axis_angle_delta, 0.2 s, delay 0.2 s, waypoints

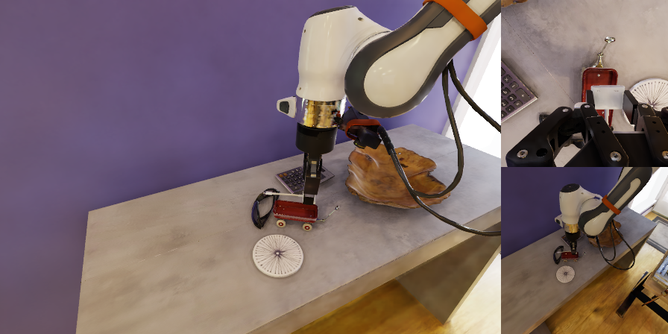R 478 433 92, -2 4 -100, -76 65 4, 37. Camera 146 759 453, 74 -41 -54, -50 -86 -3

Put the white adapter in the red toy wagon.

position: 1.0 0.1 0.0; rotation: -0.87 -0.43 -0.25 1.9; gripper: 0.0
